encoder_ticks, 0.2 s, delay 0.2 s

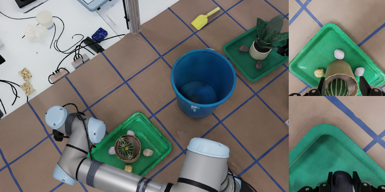R joints 38 -92 140 -139 -70 89, 392 -509 56, 26 21 -94, -64 77 -1, 36. L joints -58 -109 -81 -92 86 -17, 560 545 233, -13 -16 -98, 75 -66 0, 57. Camera 158 520 1454, 32 -20 -93, -61 -79 -4
2484,999,3639,470,1253,3058,36,1386,813,1128,1002,3026,1860,57

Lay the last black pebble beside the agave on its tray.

2489,1014,3643,452,1253,3063,0,1386,813,1128,1002,3026,1860,57
